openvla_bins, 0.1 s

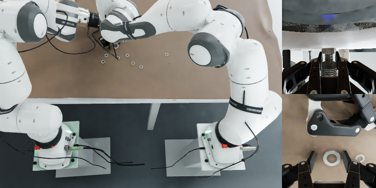R -143 -258 1155, -3 38 92, 82 -52 24, 57. L -119 -361 1184, 91 13 38, -1 -94 34, 31. Camera 985, 2 -37 -93

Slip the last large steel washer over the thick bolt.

128 128 128 128 128 128 168 128 128 128 128 128 128 0
